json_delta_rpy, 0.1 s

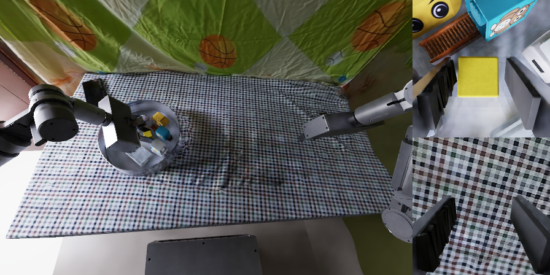R 511 -358 98, 21 2 -98, 11 -99 0, 44. L 567 207 27, 17 -47 -87, -94 -34 1, 40. Camera 265 51 580, 46 -9 -88, -6 -100 7

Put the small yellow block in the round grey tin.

{"right": {"grip": 0.44}, "left": {"position": {"x": -0.2, "y": 0.0, "z": 5.2}, "grip": 0.40}}
